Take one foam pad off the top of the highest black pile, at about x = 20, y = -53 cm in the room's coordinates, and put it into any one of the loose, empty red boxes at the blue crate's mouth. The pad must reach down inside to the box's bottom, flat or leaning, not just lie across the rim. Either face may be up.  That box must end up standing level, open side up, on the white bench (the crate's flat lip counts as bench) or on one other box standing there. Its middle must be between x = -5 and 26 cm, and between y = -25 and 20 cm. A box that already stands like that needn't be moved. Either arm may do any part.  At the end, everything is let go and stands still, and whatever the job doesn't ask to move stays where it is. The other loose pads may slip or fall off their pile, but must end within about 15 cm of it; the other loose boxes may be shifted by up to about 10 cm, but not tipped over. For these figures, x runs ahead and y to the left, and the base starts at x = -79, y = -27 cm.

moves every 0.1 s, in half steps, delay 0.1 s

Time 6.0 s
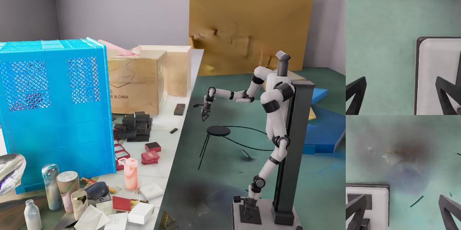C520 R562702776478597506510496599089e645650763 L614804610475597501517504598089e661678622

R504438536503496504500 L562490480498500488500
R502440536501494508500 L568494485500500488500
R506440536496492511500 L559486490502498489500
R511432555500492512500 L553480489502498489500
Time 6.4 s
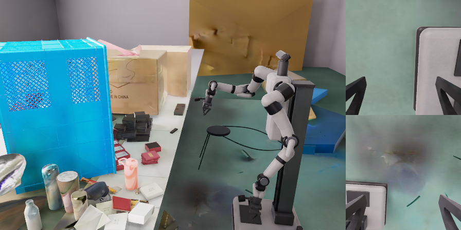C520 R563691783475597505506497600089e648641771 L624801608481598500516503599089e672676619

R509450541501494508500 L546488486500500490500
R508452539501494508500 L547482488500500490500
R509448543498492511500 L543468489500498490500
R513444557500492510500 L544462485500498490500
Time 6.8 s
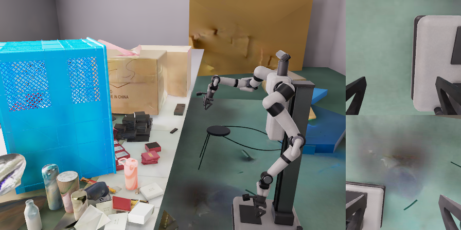C520 R566683791469595501502499600089e655630779 L631797607486599501516501599089e680674616

R512454549503496508500e528424526 L542476483499500492500
R515446556502492510500e536412524 L540456485499500492500
R523430577498490512500 L539428488498498490500
R517440568503494508500 L526448488499500494500
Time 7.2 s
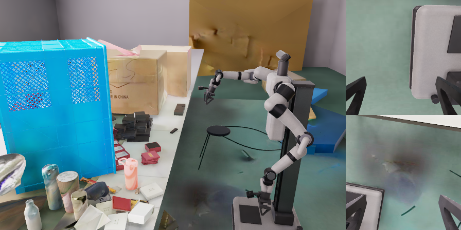C520 R568674800462592496496503600089e662616785 L638788606491600502516499599089e689670612

R511476531 L521486491e509484482
R499498492 L513502496e496494488
R500504490 L506500497
R499498492 L503500495
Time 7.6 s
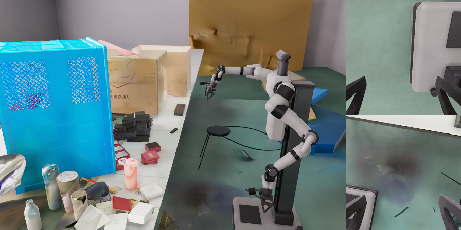C520 R570668809460591499496499600089e665609786 L640784605492600502516500599089e693667609

R499496492 L504500497
R499496494 L504500497
R497496496
R498496498
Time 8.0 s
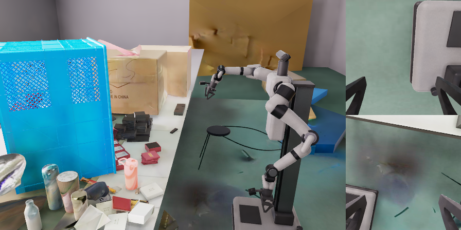C520 R570668808459591499496499600089e665609786 L640784604492600501516500599089e693667609

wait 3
B505502501
B509504501
B513507500
B517508500
B518509500
B519509500
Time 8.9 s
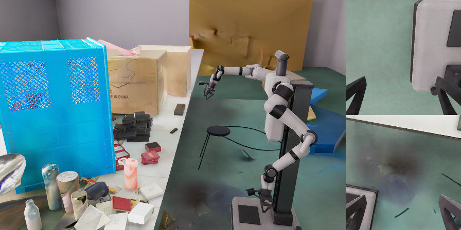C520 R567668807460591499496500600089e662609785 L638784604493600502516500599089e690667608

B519510500
B519510500
B519510500
B519509500
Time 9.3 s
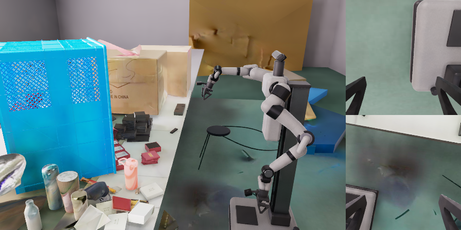C520 R562668806460591499496500600089e658609784 L633784602493600502516500599089e685667607

B518509500
B518509500
B518509500
B519510500
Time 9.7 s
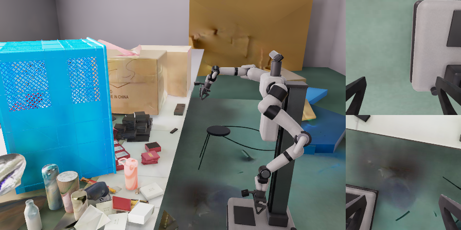C520 R558668805460591499496500600089e653609783 L629784601493600502516500599089e681667605

B519510500
B519510501
B519510500
B518509500
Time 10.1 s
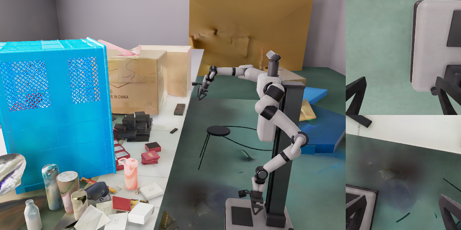C520 R552668803460591499496500600089e648609781 L623784599493600502516500599089e676667604

B518509500
B518509500
B519509500
B519510501
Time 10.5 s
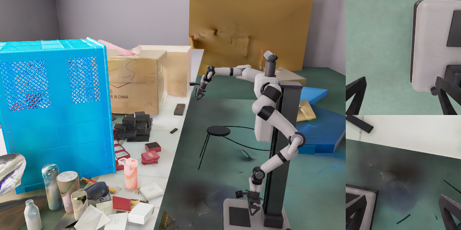C520 R548668801460591499496500600089e643609779 L618784598493600502516500599089e671667602

B519510500
B519510500
B519509500
B518509500
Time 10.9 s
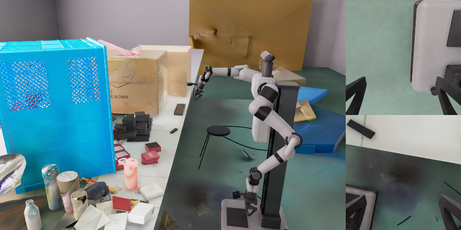C520 R543668800460591499496500600089e638609778 L614784596493600502516500599089e666667601

B518509500
B518509501
B518510501
B519510500
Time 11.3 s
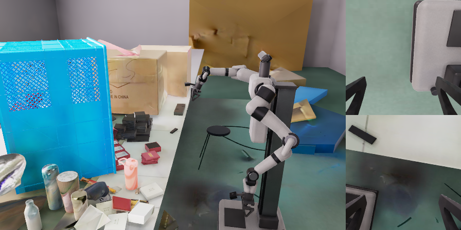C520 R538668799460591499496500600089e634609777 L609784595493600502516500599089e661667599

B519510500
B519510500
B519509500
B519509500
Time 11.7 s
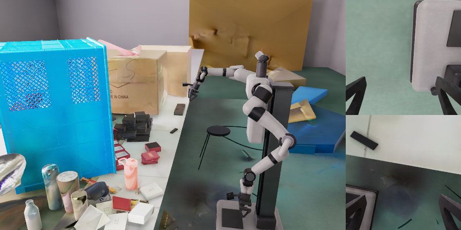C520 R533668797460591499496500600089e629609775 L604784593493600502516500599089e656667598

B519509500
B518509501
B518510501
B518510500
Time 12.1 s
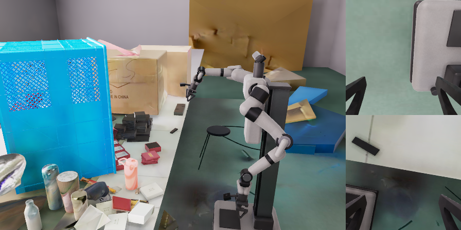C520 R528668796460591499495500600089e624609774 L599784592493600502516500599089e652667596

B519510500
B519509500
B519509500
B519509500
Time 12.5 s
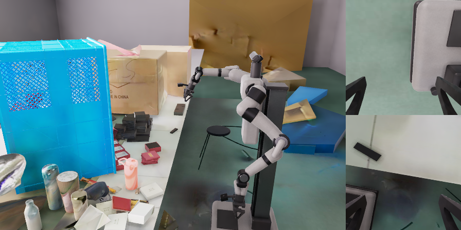C520 R524668794460591499495500600089e619609772 L594784590493600502516500599089e647667595

B518509500
B518510500
B518510500
B519510501
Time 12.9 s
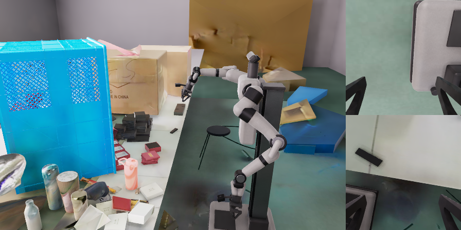C520 R519668793460591499495500600089e614609771 L590784589493600502516500599089e642667593

B519510501
B519509500
B519509500
B519509500
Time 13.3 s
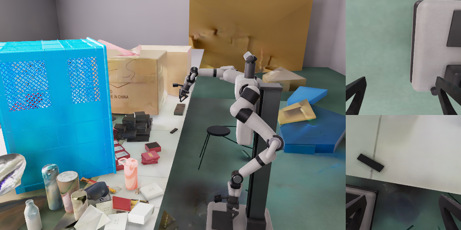C520 R514668791460591499495500600089e609609769 L585784587493600501516500599089e637667592

B518509500
B518510500
B518510500
B519510500
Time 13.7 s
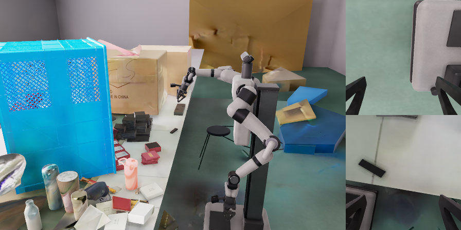C520 R509668789460591499495500600089e605609768 L580784586493600501516500599089e633667591

B519509500
B519509500
B519509500
B519510500
